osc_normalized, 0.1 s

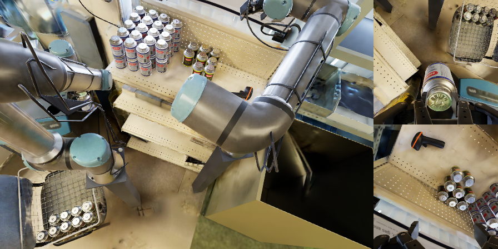R 378 -372 425, 49 0 -87, 2 100 1, 88. L 389 398 41, 11 10 -99, -31 95 7, 44. Camera -298 107 876, 45 -20 -87, -22 -97 11

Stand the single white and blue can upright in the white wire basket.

[0.000, 0.000, 0.000, 0.000, 0.000, 0.000, -1.00, -0.116, 0.134, -0.071, -0.016, 0.006, 0.021, 0.54]
